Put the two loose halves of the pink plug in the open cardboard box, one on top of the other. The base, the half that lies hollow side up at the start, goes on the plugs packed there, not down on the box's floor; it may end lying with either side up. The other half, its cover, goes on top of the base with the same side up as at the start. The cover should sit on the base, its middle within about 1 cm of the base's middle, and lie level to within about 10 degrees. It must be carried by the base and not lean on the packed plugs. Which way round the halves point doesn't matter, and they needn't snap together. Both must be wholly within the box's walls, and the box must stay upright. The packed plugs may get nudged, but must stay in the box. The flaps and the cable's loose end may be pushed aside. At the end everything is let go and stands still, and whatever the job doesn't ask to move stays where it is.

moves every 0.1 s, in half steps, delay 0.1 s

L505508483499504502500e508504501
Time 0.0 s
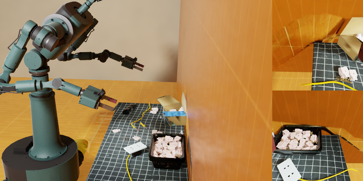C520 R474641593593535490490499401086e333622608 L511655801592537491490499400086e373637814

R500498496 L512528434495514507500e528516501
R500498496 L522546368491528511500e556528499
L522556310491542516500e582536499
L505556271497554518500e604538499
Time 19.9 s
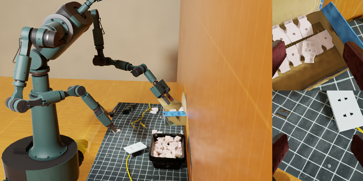C520 R469691629554582519532500405060e368634577 L552687724562573471457501410057e444637779

L471456503
L493494501
hold
hold
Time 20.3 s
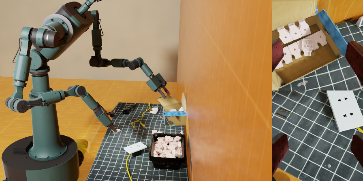C520 R469691629554582519532500405060e368634577 L549681724562573470457500410060e439640780

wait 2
L487510490501506498500e491504505
L449536460506520496500e476516521
L396570427509536495500e457526536
L338598404508548497500e438532550
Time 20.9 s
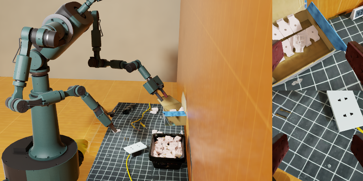C520 R469691629554582519532500405060e368634577 L538688715559572464444505417060e434642784

L282612389504558500500e425530556
L243608395500562504500e421526556
L234588411496556509500e425518551
L264564438494546508500e438512541
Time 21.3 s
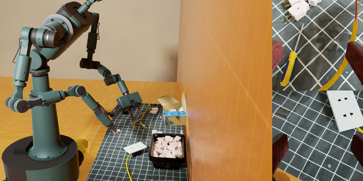C520 R469691629554582519532500405060e368634577 L480711691534573441412503452060e420647795

L351534467495528507500e462506525
L440514488498510504500e485502509
L490502498
hold
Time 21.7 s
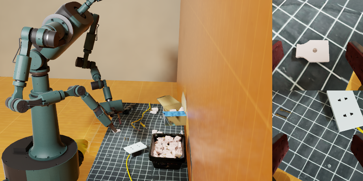C520 R469691629554582519532500405060e368634577 L466715689527574438408500461060e414648798

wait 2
L504510495
L508520490
L506514492500498500500e477498471
L507514492e471496466
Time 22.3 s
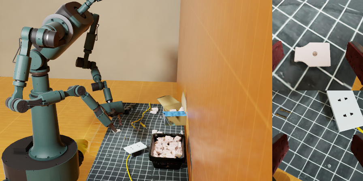C520 R469691629554582519532500405060e368634577 L468718688528574438408501460060e414648796

L507520488
L506512492
L503508497
L501514498e485498483
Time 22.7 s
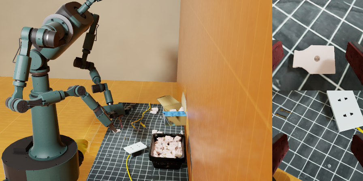C520 R469691629554582519532500405060e368634577 L469721686527573438408500460060e411648791

L500512500e482496482
L500506500
L500504500
L500504500
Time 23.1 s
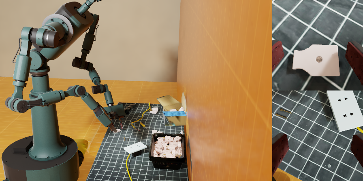C520 R469691629554582519532500405060e368634577 L469723686528573438408500460060e410647789

hold
L500502500
L500502500500498500475
L500502500500498500475e489498491
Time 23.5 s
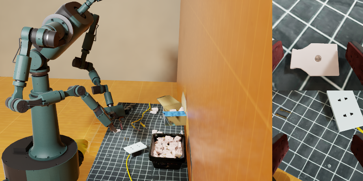C520 R469691629554582519532500405060e368634577 L469723686528573438409501459045e409647789

L500484500500500500489
L500468500500500500492
L500436500500500500492
L500408500500500500492
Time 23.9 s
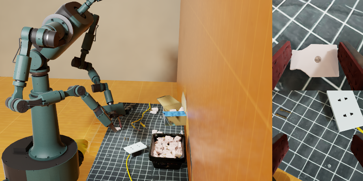C520 R469691629554582519532500405060e368634577 L469713686528573438409500459044e407647789

L512404507e482498497
L525404512e487498490
L533408520
L543404522
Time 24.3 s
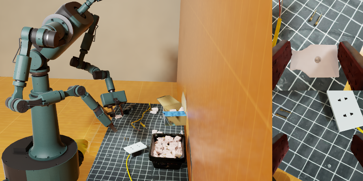C520 R469691629554582519532500405060e368634577 L475691689528573438409500459044e407647789

L525448512
L508490501e493498491
Le487498490
hold
